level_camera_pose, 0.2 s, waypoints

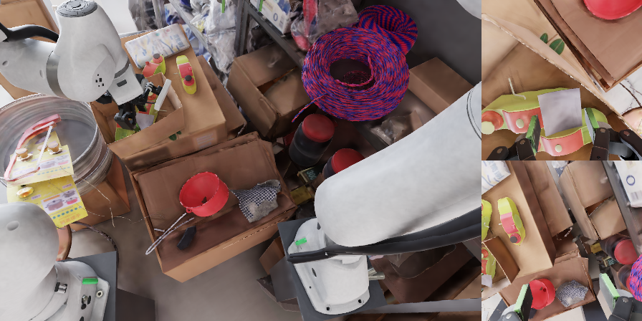R 36 414 663, -1 99 10, 98 -1 20, 87. L -235 658 497, 8 100 6, -13 7 -99, 62. Camera 718, 8 87 49, 100 -9 0
R509603416499599510598499520087 L441664374508600506487507401062

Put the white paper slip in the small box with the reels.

R509603416499599510598499520088 L440661374508600506487507401069
